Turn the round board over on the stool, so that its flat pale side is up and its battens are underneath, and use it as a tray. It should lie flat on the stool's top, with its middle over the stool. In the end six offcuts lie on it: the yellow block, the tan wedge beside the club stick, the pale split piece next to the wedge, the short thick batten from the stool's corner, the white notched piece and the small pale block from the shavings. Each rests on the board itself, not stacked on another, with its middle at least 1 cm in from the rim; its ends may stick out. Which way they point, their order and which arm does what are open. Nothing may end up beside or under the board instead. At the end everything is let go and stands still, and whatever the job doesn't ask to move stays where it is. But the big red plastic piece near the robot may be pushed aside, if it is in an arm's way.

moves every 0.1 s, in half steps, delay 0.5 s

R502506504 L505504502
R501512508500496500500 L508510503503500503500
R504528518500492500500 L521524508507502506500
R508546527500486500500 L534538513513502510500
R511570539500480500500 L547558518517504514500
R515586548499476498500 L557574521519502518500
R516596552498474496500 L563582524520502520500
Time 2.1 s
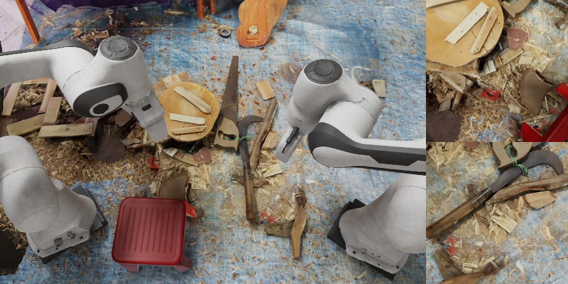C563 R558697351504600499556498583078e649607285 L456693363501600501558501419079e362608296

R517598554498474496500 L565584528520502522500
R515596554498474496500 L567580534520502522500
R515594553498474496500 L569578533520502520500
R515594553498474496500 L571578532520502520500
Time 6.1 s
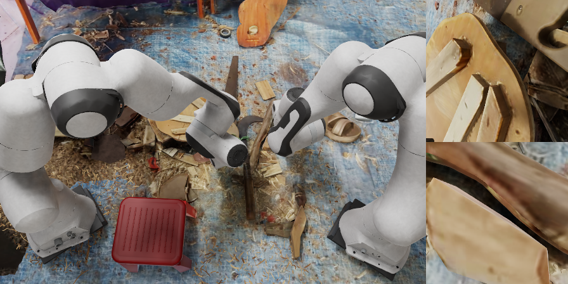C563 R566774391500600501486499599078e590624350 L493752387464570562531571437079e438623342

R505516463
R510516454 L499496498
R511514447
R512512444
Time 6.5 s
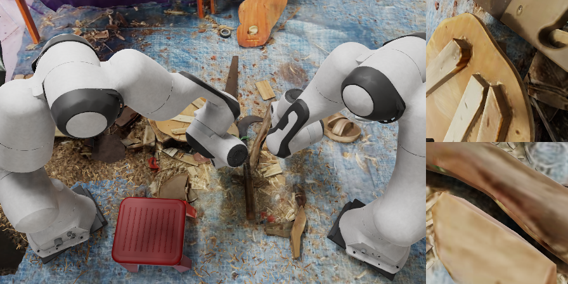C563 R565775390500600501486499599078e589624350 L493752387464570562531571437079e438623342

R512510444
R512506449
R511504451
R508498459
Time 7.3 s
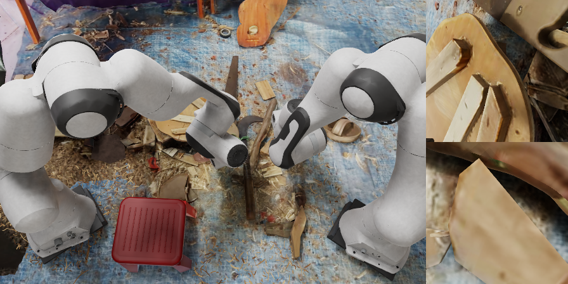C563 R566777381500600500485499599078e588624349 L493752387464570562531571437079e438623342

R515432495499500498500 L496500500
R519438494 L496500500
R524444496497494497494 L496500500
R526454495497490497494 L496500500
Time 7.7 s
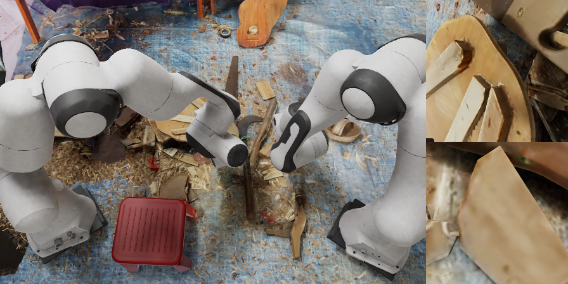C563 R566775380499600501485499599078e589622347 L494752387464570562531571437079e438622342

R529464496497488497500 L496500500
R530472498497486497500
R527476497497488497500
R523482492495490498500
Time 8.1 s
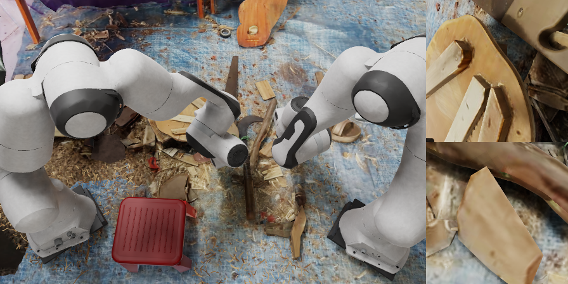C563 R567768381499600502485498599073e592618343 L494752387464570562531572437079e438622342

R524486494495490498500
R524486496495488498500
R527486497497488497500
R527486497497488497500
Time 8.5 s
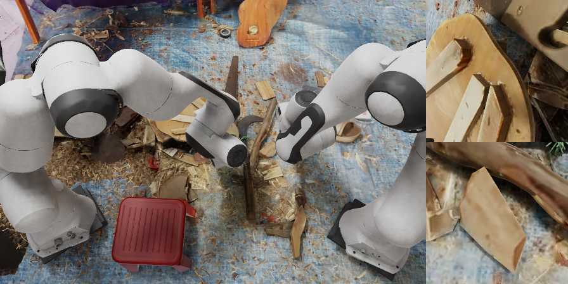C563 R569763383499600502481498598070e596614340 L493752386464570562531572437079e438622342

R524488494497492497500
R519490489495494498500
R517494488495494498500
R514494487495494498500
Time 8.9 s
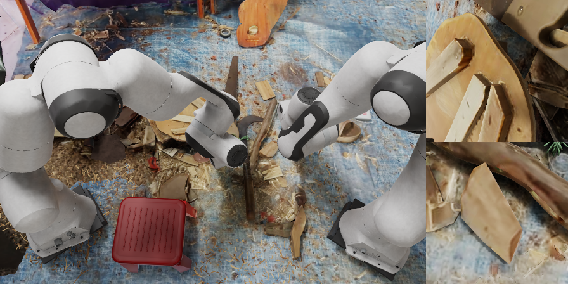C563 R571762384499600502478498598070e597613339 L493751387464570562530572437079e438622342

R514496487497494497500
R512496488497494497500
R511496491
R508496494
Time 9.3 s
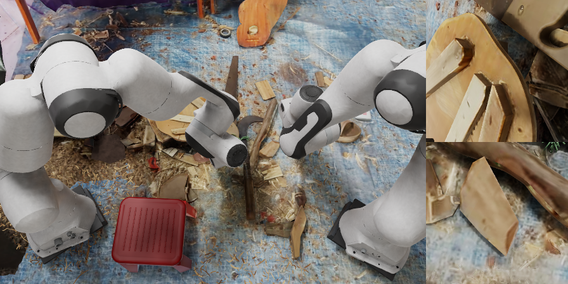C563 R572761385499600502477498597070e598613339 L493751387464570562530572437079e438622342

R505496498
hold
hold
hold
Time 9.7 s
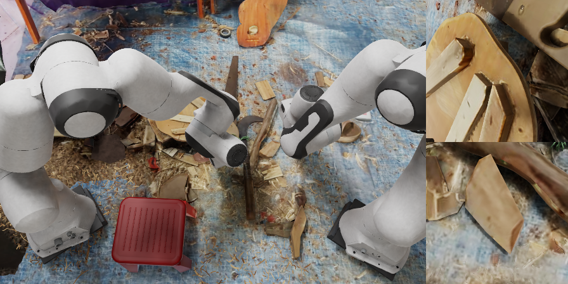C563 R573761384500600501475500597070e599612338 L493751387464570562530572437079e438622342

hold
hold
hold
hold
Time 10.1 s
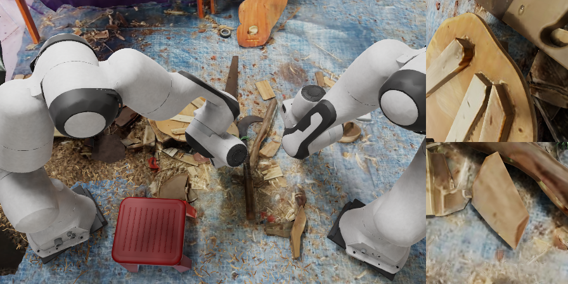C563 R574760383500600500474500597070e600612337 L493752387464570562530571437079e438622342

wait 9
R491506500500508500500 L500504500
R484508498500514500500 L499506503
R466514493500528500506 L497512508
R452520491500542500506 L494518511
R439526490501552502500 L492524517
R431532491501556502500 L492530521
R439536496501550502500 L493534525504500500500
R447538499500544500500 L496538526
R465540505500530500500 L498538525
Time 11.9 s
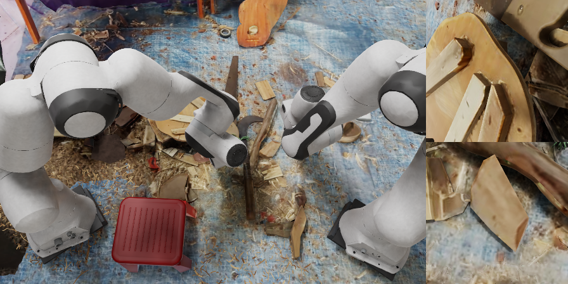C563 R572760382500600500482500598075e598612337 L493752387464570562531571437079e438622342

R479540507501520502500 L501536526505502498500
R487540510503514501500 L503532527505502498500
R489540509503512503500 L504530529505502498500
R488542507503510503500 L505528531507502497500
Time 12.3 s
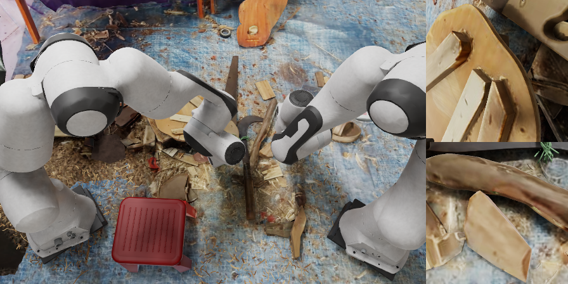C563 R563763380500600500505500600075e593614337 L491754388463570561531571437079e438623343

R487542506502510504500 L505530531507502497500
R488540507502510504500 L505530531507500497500
R486538508502510504500 L504530529507500495500
R486530508502510504500 L507526525507500495500
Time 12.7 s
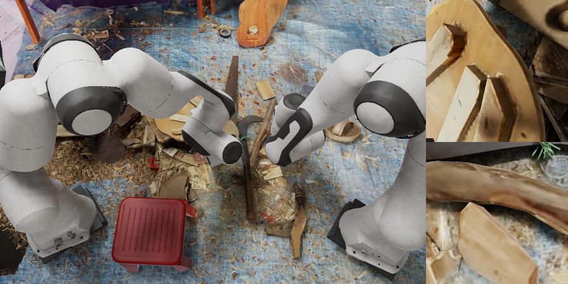C563 R562768380502600499509500600075e588618340 L489757390463570560530571436079e439624345

R486526508502508504500 L509522525507500495500
R486524508502508504500 L507520525507500497500
R486522508502508505500 L506518524507500497500
R488522507504508505500 L504516524507502497500
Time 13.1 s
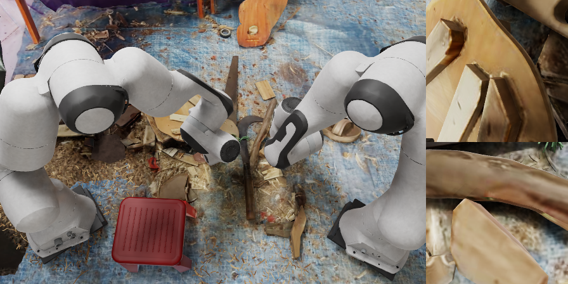C563 R562773380502600499510501600075e586621343 L487758392463570561529571436079e439625346

R488520507504508505500 L503516523507502497500
R490520507502508504500 L504514520507502497500
R487518506502508504500 L505514517507500497500
R487518506502508504500 L505514515507500497500
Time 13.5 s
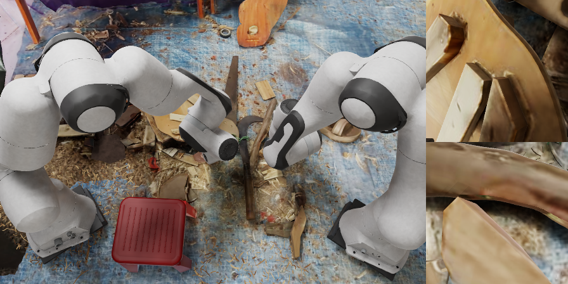C563 R562774380502600499510501599075e585623344 L487759393463570560530571436079e439625346

R488516507502508504500 L505514515507500497500
R488514507502508504500 L505514515507500497500
R488512507502508505500 L505514515507500497500
R487510506502508505500 L505514515
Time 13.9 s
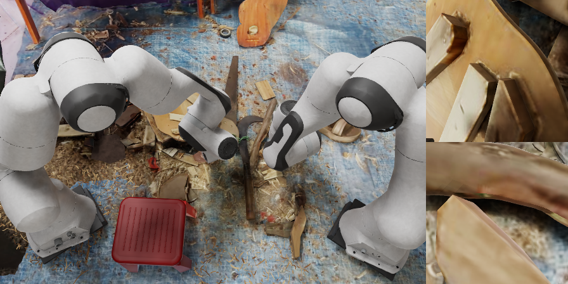C563 R562776380502600499510501599075e585624346 L486759394463570561530571436079e439625346

R487510506504508505500 L505512511
R490510507503508503500 L510508507
R491510504502506504500 L510504502
R493508503 L507500501
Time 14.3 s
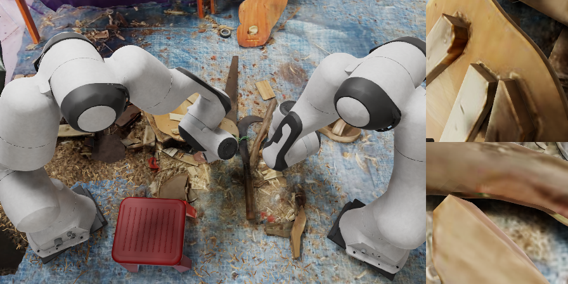C563 R562777380502600499510501599075e584625346 L486759395463570562530572437079e439625347

R496506502 L504498498
R497504503
R498504501
R498504501
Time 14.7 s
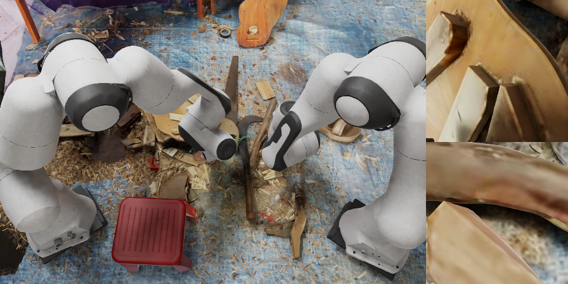C563 R561777380500600500513500599075e584625347 L486761396464569563531572438079e440627347

R498504501
R498504501
R498504501
R498504501
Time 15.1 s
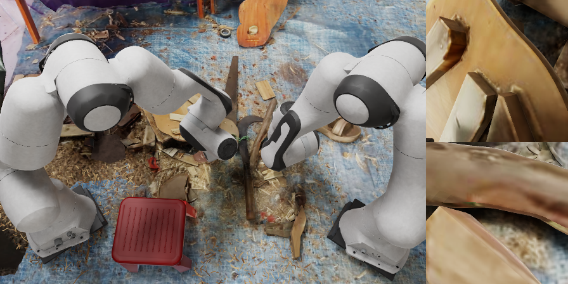C563 R561778380500600500514500599075e585626348 L487761397464569563531572438079e440627348

R498504501
R498504501
R498504501
R499502503 L496496502
R499498503501500497500 L496492502
R499498503501500497494 L495480504
R499498503501500497494 L493466505
R499498503501500497488 L494440507
R500500500501498497488 L491418510
R500500500501498497488 L486398513
R501500497499498498488 L477386512495500504500
R500500496499500498494 L472402510495498504500
R500494496499500498494 L467402515495498504500
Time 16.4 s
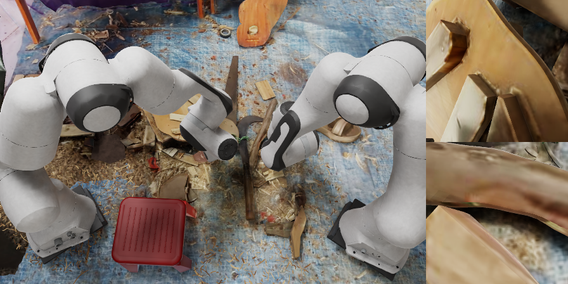C563 R561777381499600500514500599065e584626348 L488758397465569564532573439079e439625346

R500490496499500498494 L464402518496498506500
R500488496499500498504 L465414515494498507500
R497460497 L462404523496498506494
R493432499 L459396531495498504494
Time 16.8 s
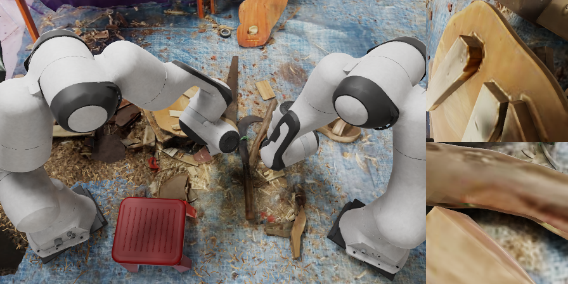C563 R561777381500600501514499599063e584626347 L489745400466569564532572439079e434619343

R474394505 L457394536495498504488
R457358512 L454396540495498504488
R441352515 L458420528495498504488
R437360515 L463444514493498505488
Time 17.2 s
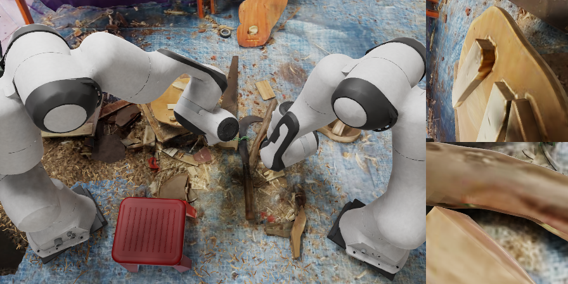C563 R561777381501600502513498599063e583625345 L488736403466569564531573439073e427614340

R444382512 L470466502493498505488
R468416507 L477480497493498505488
R477434508 L479486496493498505488
R484446509 L481488496493498505488
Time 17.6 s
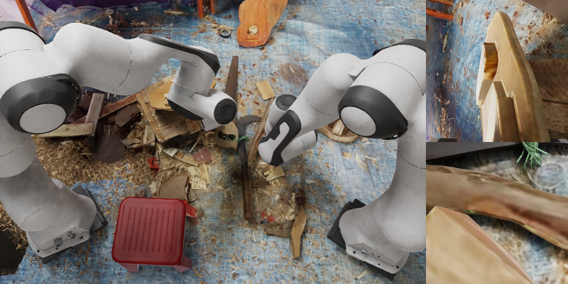C563 R556765384502600501513498599063e585619338 L485722410466568565531573439053e421610337

R486450508 L481488496495498504489
R489452505 L481488496495498504494
R493454503 L481488496495498504494
R498456501 L482490495495498502494
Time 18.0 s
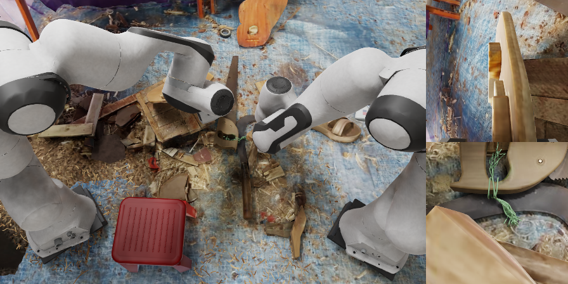C563 R545751387499600501514499599063e591612329 L483719411466568565531573439021e418608336

R504462500 L486494493495498502504
R506464499 L490498491
R506466499 L494502492
R506464499 L498506495
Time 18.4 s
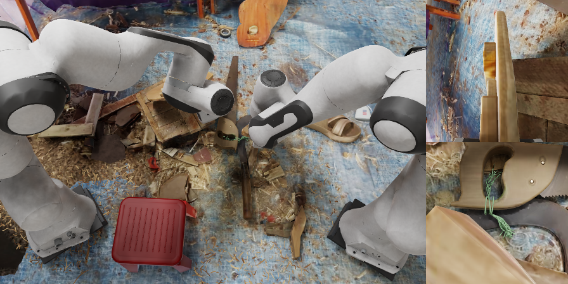C563 R542748388500600501514499599063e592611328 L483718411465568564530573439021e418608336

R504462500 L500508496
R508466499 L501508497
R512470497 L501508497
R515474495 L501508497
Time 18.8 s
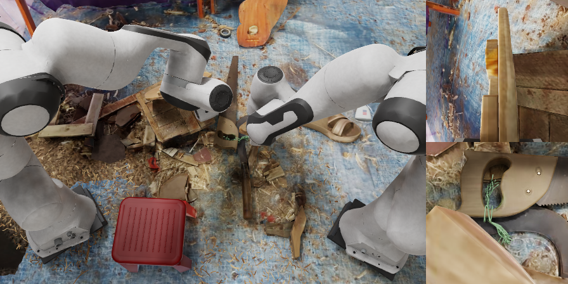C563 R540745389500600501514499599063e592611328 L481717411464569563530572438021e416607335

R517476495 L501508497
R517476495 L501508497
R515476495 L502506499
R511482495 L502506499
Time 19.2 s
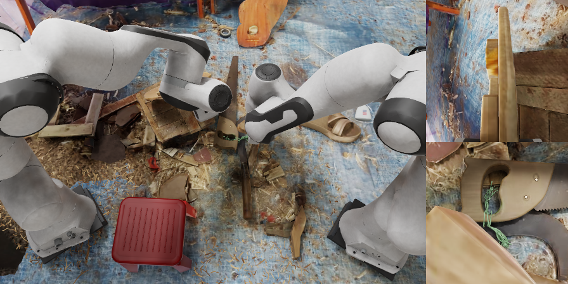C563 R538744389499600501514499599063e593610327 L481717411464569563530572438021e416607334

R510492493 L503506501
R508500494 L503506501
R507506495 L503504501
R504506498 L503504501
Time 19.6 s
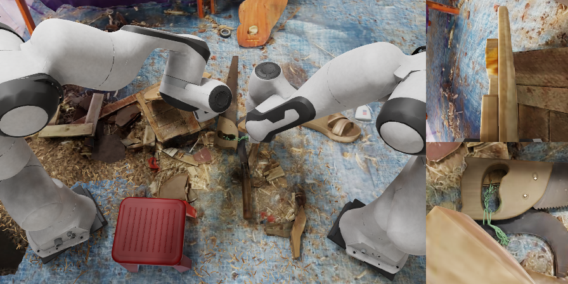C563 R539742390501600501513499599063e594610327 L481717410464569563530572438021e416607334

R501504502 L503504501
R497502503 L503504501
R495502504 L503504501
R495502502 L503504501
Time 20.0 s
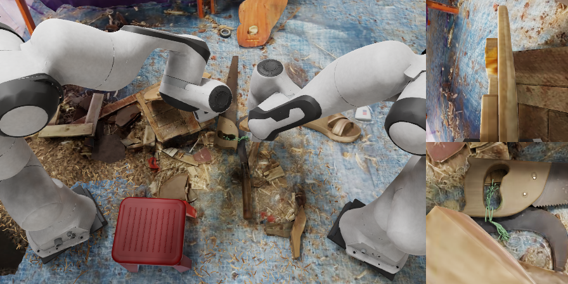C563 R540740388501600500513500599063e596609326 L481717410464569562530572438021e416607334

R495502502 L503504503
R495502502 L503504503
R496502502 L503504503
L503504503
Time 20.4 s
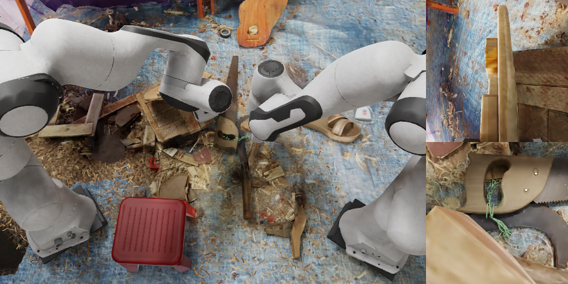C563 R541740389501600500514500599063e596609326 L481717410464569562530572437021e416607334

L503504503
L503504503
L503504503
L503504503
L503502503
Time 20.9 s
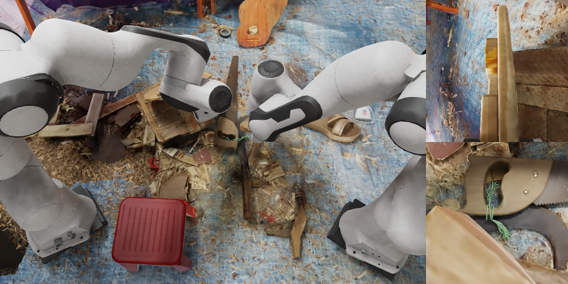C563 R540740389501600501513499599063e596609326 L481717410464569562530572437021e416607334

L503502503
L503502503
L503500503
L503496503
L501484508498500496500
L499470513496500495500
L493452529487500490500
L484434544477500484500
L474422560469500479500
L465416568463502475500
L471430554473504479500
L472436550472504477500
L475438548471504478500
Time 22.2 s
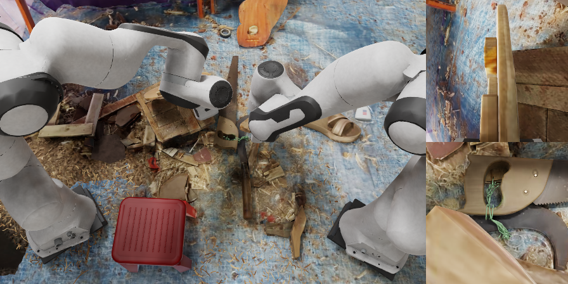C563 R540741389501600501513499599063e596609326 L480714413465576555534565432021e413606334

L478440540463504475500
L480442535462504473500
L487450515462506473500
L494458496461506476500
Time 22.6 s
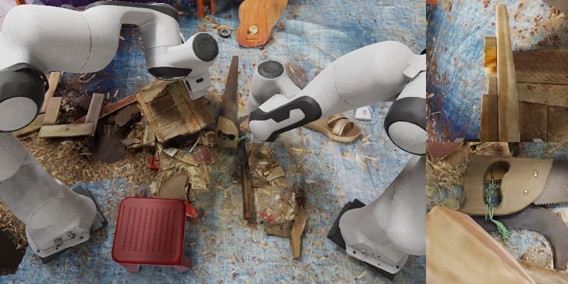C563 R540741389501600501513499599063e596609326 L475707422474589538542546421021e408605334

L500466476461506476500
L504470465459508477500
L502476466459508477500
L499480468457508477500
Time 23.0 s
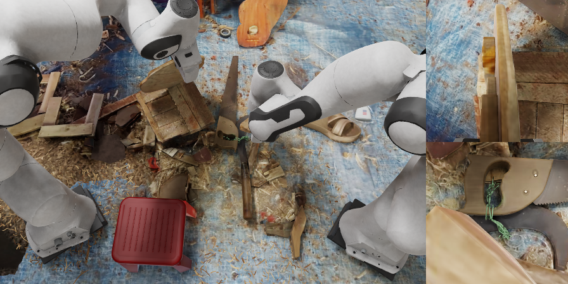C563 R540741389501600501513499599063e596609326 L471702427489598516547520414022e406605335

L496484482457508477500
L495488498457508477500
L488494527459508477500
L484498549459508477500
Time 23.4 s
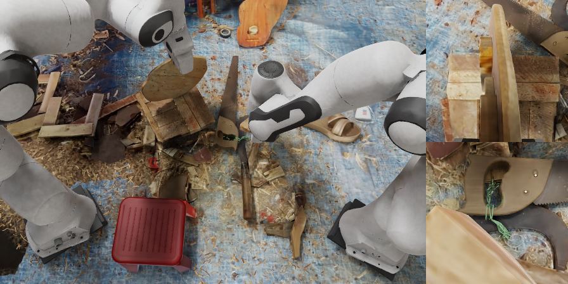C563 R540741389501600501513499599063e596609326 L472702423502600496548496412022e405605336

L480508568459506477500
L478514580460506478500
L478522584462508479500
L478526584463508481500
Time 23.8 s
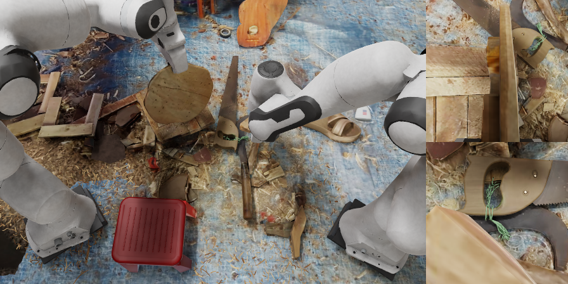C563 R540741389501600501513499599063e596609326 L471704417515595471544467417020e405606340

L481528581465508480500
L483528575468508481500
L487526560474508485500
L492524547480508489500
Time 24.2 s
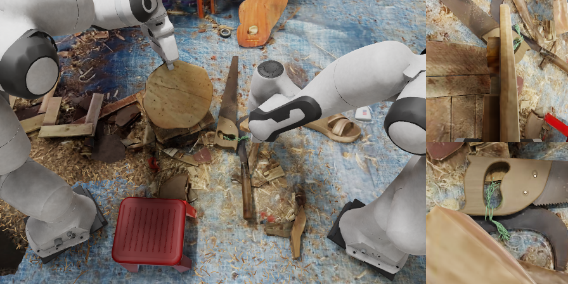C563 R540741389501600501513499599063e596609326 L466711426528581448538441429020e408614355

L500514530489508494500
L507504516497508497500
L507494510500508500500
L504488509503508501500
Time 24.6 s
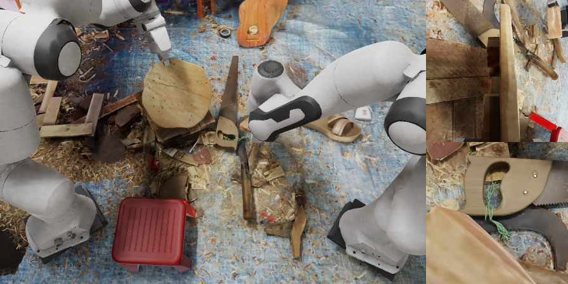C563 R540741389501600501513499599063e596609326 L462720434535567435532426441020e410624369

L498500516503508501500
L493514523504508500500
L488538532505508502532
L487558539505508502532
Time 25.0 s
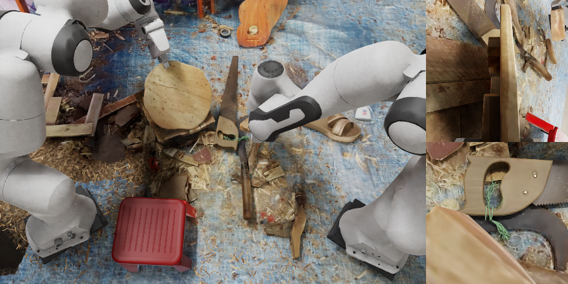C563 R540741389501600501513499599063e596609326 L463725436537563432530423444020e410630375

L484570544505508502540
L484570549506508504527
L484562553506508504518
L483552556506510504505
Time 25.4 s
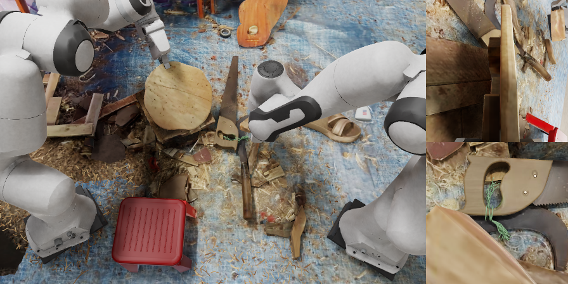C563 R540741389501600501513499599063e596609326 L462729437538562432529422445040e411634378

L485540555508510503500
L484532553509510505500
L485520546509510505500
L500500500500500500500
